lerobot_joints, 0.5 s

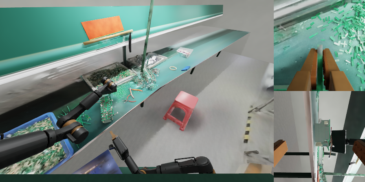R joints 125 -102 -21 56 -73 -60 -146, 354 159 14, 76 65 0, 0 0 100, 72. L joints -137 -107 119 -54 15 80 -53, 727 253 44, 45 15 -88, 33 -94 0, 5. Base. Camera 103 -1 661, 73 0 -69, 0 -100 0
{"right_j1.pos": 124.8, "right_j2.pos": -101.6, "right_j3.pos": -21.4, "right_j4.pos": 56.4, "right_j5.pos": -72.6, "right_j6.pos": -59.6, "right_j7.pos": -146.0, "right_grip.pos": 100, "left_j1.pos": -137.4, "left_j2.pos": -106.9, "left_j3.pos": 119.4, "left_j4.pos": -53.7, "left_j5.pos": 14.6, "left_j6.pos": 80.0, "left_j7.pos": -53.4, "left_grip.pos": 7, "forward.pos": 0.0, "left.pos": 0.0, "turn_left.pos": 0.0}

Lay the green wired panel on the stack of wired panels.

{"right_j1.pos": 125.4, "right_j2.pos": -103.0, "right_j3.pos": -21.4, "right_j4.pos": 54.5, "right_j5.pos": -72.2, "right_j6.pos": -58.9, "right_j7.pos": -145.3, "right_grip.pos": 100, "left_j1.pos": -132.9, "left_j2.pos": -106.8, "left_j3.pos": 120.6, "left_j4.pos": -61.8, "left_j5.pos": 16.4, "left_j6.pos": 84.6, "left_j7.pos": -53.2, "left_grip.pos": 0, "forward.pos": -0.1, "left.pos": -0.1, "turn_left.pos": 0.0}
